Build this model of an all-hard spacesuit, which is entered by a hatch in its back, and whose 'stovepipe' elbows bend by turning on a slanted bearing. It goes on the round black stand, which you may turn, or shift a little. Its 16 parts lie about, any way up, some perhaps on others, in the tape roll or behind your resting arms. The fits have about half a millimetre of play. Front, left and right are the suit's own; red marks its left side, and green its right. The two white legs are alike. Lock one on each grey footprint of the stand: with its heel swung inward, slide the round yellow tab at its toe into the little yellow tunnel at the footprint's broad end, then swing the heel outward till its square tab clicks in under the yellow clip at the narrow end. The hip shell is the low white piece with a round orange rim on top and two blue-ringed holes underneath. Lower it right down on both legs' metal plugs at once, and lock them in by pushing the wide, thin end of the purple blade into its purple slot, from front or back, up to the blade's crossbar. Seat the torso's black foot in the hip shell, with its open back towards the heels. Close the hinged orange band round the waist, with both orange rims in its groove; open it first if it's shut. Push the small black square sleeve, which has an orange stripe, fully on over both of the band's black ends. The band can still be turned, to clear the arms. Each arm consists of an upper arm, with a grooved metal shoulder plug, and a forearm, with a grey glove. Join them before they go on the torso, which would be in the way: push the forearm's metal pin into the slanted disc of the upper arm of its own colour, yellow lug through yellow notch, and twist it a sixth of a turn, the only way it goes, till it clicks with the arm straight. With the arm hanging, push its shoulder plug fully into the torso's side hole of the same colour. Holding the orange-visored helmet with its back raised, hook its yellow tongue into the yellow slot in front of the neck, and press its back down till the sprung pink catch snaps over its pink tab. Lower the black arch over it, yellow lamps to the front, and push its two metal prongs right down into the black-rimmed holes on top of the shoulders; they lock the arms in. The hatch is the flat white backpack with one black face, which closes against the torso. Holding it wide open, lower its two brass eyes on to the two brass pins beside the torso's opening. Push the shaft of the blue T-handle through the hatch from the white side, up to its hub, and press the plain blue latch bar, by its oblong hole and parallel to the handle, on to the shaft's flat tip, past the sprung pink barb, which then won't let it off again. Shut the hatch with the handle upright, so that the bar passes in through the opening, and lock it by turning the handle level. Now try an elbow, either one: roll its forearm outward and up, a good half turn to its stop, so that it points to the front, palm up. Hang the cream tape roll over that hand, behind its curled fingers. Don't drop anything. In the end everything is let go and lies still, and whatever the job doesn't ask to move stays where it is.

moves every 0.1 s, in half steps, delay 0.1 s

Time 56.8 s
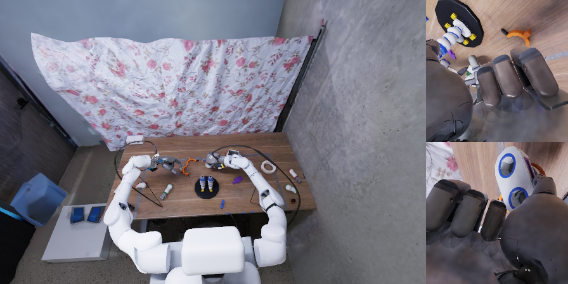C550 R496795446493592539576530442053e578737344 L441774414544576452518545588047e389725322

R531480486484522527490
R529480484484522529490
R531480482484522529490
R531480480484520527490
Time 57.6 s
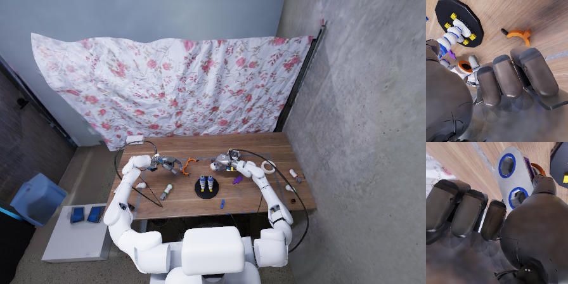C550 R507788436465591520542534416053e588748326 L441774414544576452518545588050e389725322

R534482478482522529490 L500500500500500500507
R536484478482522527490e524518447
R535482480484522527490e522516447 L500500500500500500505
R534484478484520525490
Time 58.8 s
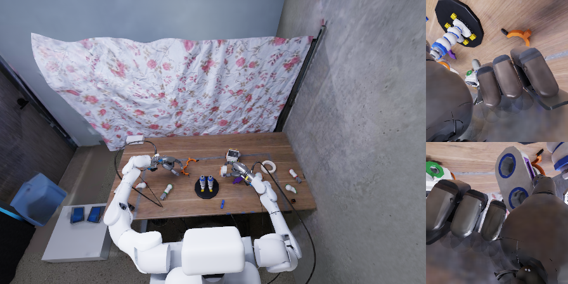C550 R524779420423562512488505401053e592760293 L441774414544576452518545588069e389725322

R532484478482522529490 L530496500496502496500
R530484478482522527490 L560494500494502494500
R525486482484518523490 L580494499495504492500
R521486483487516521490 L580494499493504491500
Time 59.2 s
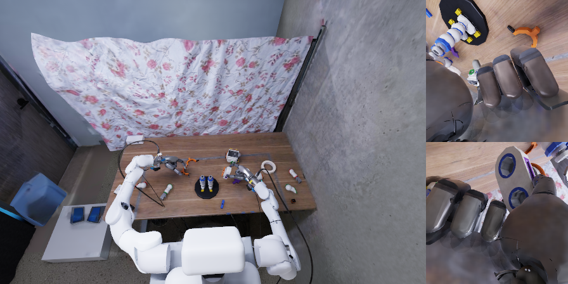C550 R529776415413547517474487404053e589763282 L452773415547572449520547586071e391726324

R521486487489514519490 L576496499492504493500
R519486487489514517490 L576492499494504494500
R521488489489514517490 L578492501494502494500
R519486489489514519490 L578492499494502494500
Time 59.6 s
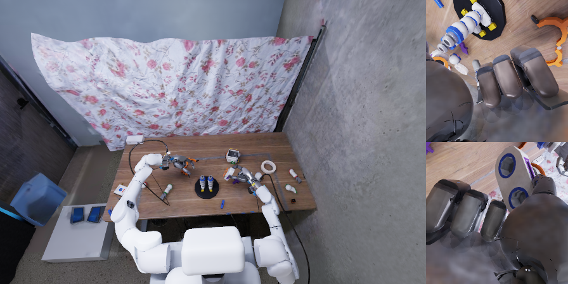C550 R532775412410539520469476408053e586764276 L465772415549568446523550583071e395728327

R514490495493510512490 L552494498496504496500
R515490493493510512490 L552494500496504496500
R517488491491512515490 L564494502494502494500
R519488489489514517490e488500473 L578494501494502494500
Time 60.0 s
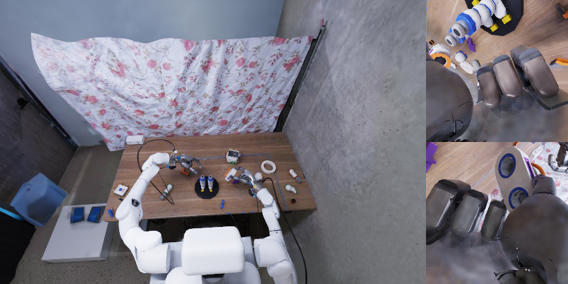C550 R535774409408531524466466412053e583765271 L476770415551564443526552581071e399730329

R514490495493510512490 L554496500
R515490493493510512490 L554494500498502496500
R517488491491512515490 L564494500496502494500
R519488487489514517490 L578492497494504494500
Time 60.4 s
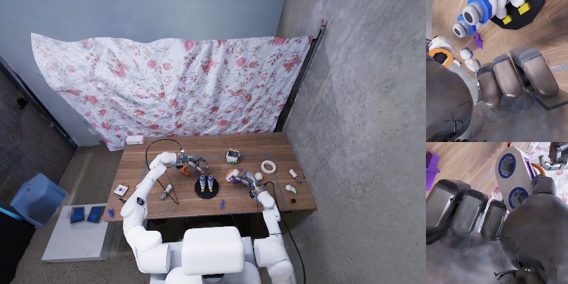C550 R537772407407523529463457417053e580765267 L488769415552561441529553580071e404731332

R515490493493510512490 L550496499494502496500
R515490493493510512490 L550496501496502496500
R517488491491512515490 L562496504494500496500
R519486487489514517490 L578492499494502494500
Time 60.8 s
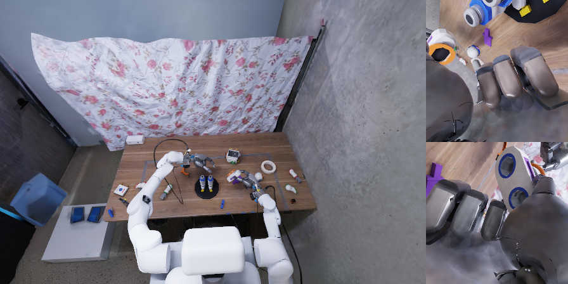C550 R540771405408516534462448423053e577765263 L500768416554557438531555578071e410732336

R515490493493510512490 L552496500496502496500
R508492499498504504490 L550498497496502496500
R504496502 L560500498494502494500
R504494502 L569500495494502494500
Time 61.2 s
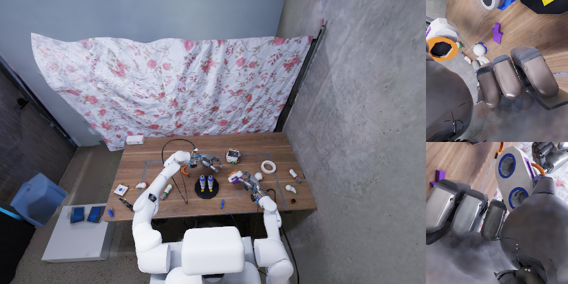C550 R541770404408513537462444427053e574766261 L512767415555553436534556575071e416733339

R502494502 L550500495494502496500
R502496502 L537504490
R502496502 L531510486
R502498502 L529512484
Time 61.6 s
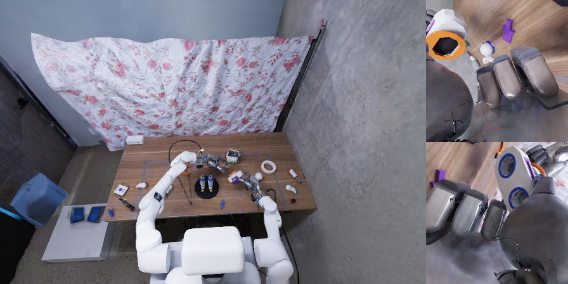C550 R541770404408513538462444427053e574766261 L520768414556551434536557574071e421734340

L525512482
L521510485498502498500
L517508487
L515508489
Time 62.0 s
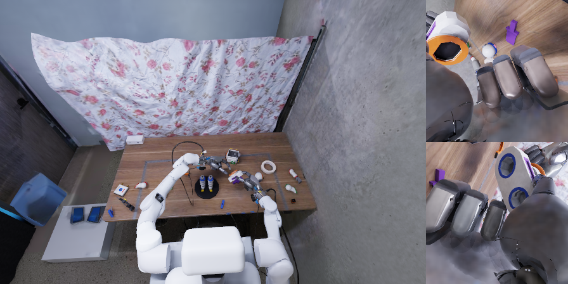C550 R541770404408513538462444427053e574766261 L523769412556550434537557574071e422735339

L515508489
L517508487
L515506489
L509504493
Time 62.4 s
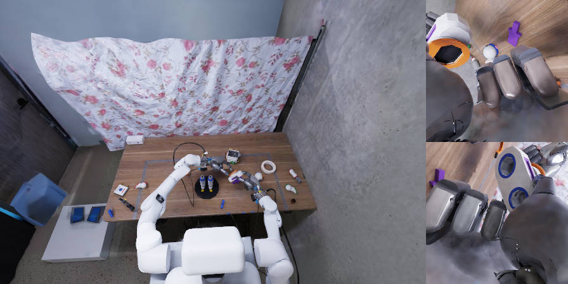C550 R541770404408513538462444427053e574766261 L526770411556550434537557574071e423736339

L504502496
L504502498
L504502498
L502502498
hold
